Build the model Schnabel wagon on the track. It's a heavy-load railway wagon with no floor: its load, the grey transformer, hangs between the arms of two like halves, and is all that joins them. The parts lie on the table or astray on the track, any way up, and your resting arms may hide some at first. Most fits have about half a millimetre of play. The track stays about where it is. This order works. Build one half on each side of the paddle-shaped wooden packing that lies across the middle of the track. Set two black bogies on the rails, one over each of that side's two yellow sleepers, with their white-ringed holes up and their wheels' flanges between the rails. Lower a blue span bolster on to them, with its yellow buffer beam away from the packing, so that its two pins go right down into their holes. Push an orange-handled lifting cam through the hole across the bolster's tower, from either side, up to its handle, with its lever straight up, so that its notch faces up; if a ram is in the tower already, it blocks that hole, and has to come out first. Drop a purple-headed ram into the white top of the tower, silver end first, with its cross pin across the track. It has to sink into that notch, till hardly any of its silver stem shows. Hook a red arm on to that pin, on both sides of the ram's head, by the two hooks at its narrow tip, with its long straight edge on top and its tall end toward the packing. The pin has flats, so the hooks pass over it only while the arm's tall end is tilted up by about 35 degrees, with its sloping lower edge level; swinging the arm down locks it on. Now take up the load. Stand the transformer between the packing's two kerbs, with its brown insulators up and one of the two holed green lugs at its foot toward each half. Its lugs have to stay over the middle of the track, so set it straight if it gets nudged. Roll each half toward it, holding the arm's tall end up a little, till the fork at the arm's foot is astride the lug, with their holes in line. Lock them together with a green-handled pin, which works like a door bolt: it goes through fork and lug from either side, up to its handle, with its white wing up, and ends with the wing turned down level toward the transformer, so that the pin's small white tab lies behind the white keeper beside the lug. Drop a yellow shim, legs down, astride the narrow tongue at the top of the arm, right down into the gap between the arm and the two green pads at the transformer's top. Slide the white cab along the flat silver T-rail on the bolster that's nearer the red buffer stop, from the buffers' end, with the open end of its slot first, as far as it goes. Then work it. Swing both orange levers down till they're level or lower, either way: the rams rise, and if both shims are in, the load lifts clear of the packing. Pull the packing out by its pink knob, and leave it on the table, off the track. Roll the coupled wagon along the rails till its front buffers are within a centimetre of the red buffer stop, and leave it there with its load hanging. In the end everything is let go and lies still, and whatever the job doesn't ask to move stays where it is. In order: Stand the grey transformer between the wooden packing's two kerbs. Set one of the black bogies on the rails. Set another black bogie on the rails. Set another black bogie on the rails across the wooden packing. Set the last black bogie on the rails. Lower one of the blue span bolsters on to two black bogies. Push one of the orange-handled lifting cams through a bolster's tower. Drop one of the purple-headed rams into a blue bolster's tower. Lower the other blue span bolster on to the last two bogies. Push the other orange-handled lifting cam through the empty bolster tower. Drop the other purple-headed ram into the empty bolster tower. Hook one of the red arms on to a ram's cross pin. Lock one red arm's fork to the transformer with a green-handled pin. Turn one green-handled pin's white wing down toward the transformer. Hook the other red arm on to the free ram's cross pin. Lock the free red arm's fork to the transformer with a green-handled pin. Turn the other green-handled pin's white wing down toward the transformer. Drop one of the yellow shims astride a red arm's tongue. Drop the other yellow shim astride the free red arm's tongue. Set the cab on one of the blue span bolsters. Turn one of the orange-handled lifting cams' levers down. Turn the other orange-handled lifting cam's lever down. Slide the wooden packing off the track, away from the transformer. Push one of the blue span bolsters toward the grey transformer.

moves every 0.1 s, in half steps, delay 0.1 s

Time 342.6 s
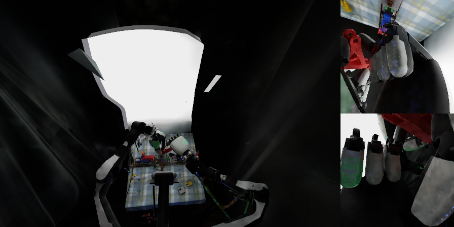C550 R490735378413550498533556424030 L478742378562538431533567567014

R500500500499500498479
R500498500500500500492
R500500500500500500492
R501500502500500500492
L500500500500502500521
